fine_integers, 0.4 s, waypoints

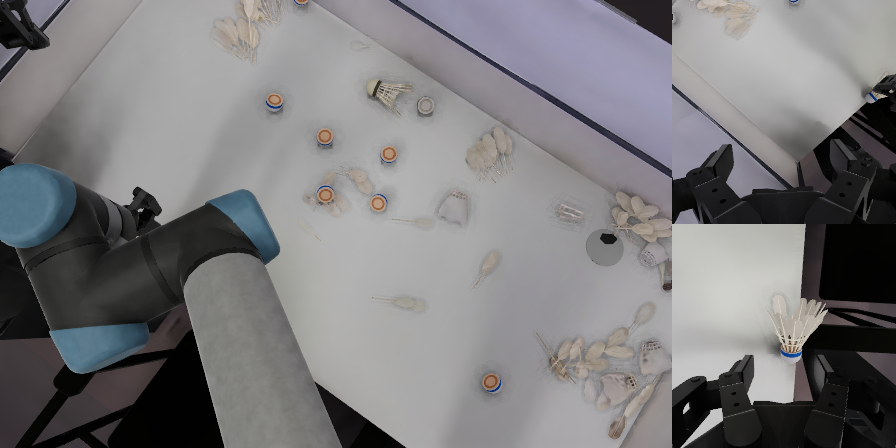R 170 217 82, 1 0 -100, -100 -6 -1, 54. L 329 391 305, -1 1 -100, -67 -74 0, 85. Camera 244 -69 865, 14 10 -99, 58 -81 0
17010,21714,8206,-22818,21532,-52,5389,32920,39140,30547,-29228,11325,228,8495

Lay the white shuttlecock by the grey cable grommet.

16328,22094,7834,-22689,21680,-55,5368,32917,39142,30542,-29228,11325,230,8494
